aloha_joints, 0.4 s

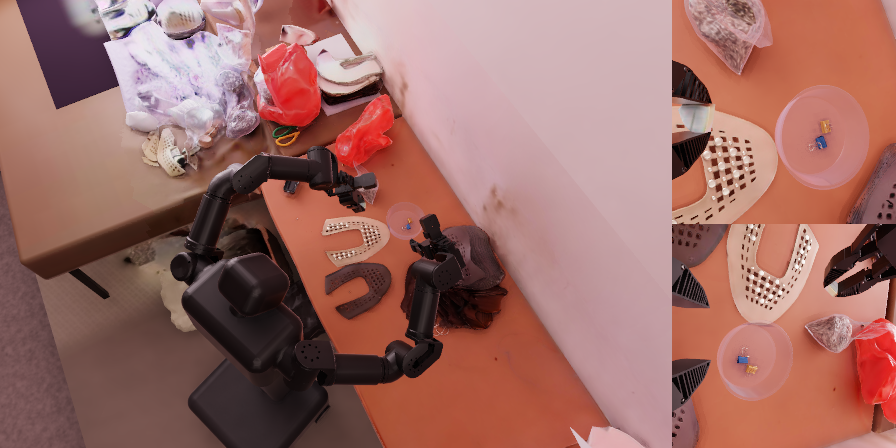R joints -66 -42 39 -88 -5 52 82, 596 -202 206, 26 59 -77, 94 -33 7, 43. L joints 54 166 43 -76 121 41 -6, 598 59 126, 34 -27 -90, -73 -68 -7, 23. Camera -132 -471 1754, 34 30 -89, 66 -75 0
[0.946, 2.900, 0.753, -1.323, 2.110, 0.720, -0.107, 0.24, -1.154, -0.734, 0.684, -1.540, -0.081, 0.905, 1.426, 0.46]

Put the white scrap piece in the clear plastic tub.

[1.009, 2.925, 0.785, -1.263, 2.060, 0.677, -0.106, 0.00, -1.154, -0.734, 0.684, -1.540, -0.081, 0.905, 1.426, 0.47]
